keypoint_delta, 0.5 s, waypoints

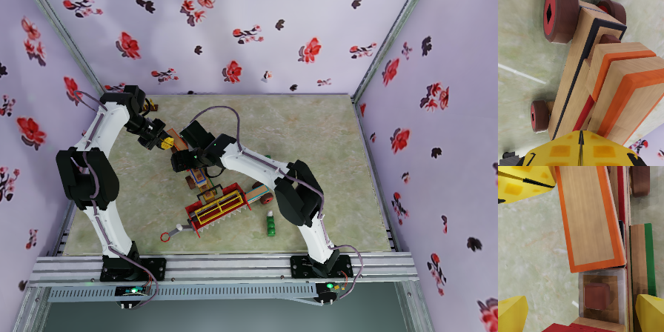R -190 781 442, -55 79 25, 79 41 45, 75. L -262 774 512, 50 86 4, 61 -38 69, 0. Camera 912, 2 88 48, 100 -2 0

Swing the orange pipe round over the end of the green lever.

R500500500496499498504502502 L517506529500501493500500492
